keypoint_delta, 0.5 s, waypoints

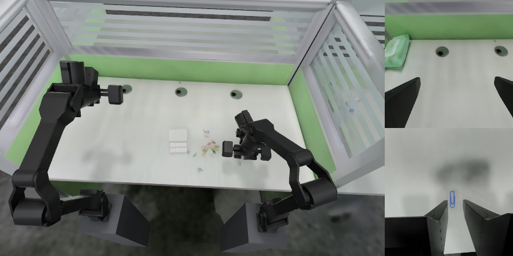R 229 802 373, 1 100 5, 100 0 -9, 17. L -308 564 519, 3 63 78, 100 1 -4, 86. Camera 845, 2 84 54, 100 -3 0

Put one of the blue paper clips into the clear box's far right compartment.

R497516501494500490503500489 L500500500
